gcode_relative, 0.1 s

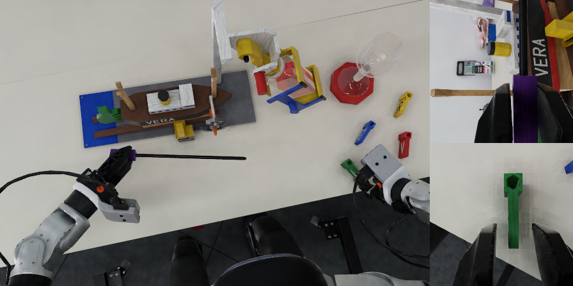R 173 -276 33, 42 26 -87, 47 -88 -3, 24. L 286 168 150, 65 -71 -29, -37 4 -93, 15. Camera 142 39 844, 19 -4 -98, -19 -98 0

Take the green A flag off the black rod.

T1 G91 G1 X-2.4 Y-4.1 Z5.5 A0.2 B-0.8 C-2.6 S34.7
T2 G91 G1 X0.0 Y0.0 Z0.0 A0.0 B0.0 C0.0 S0.0
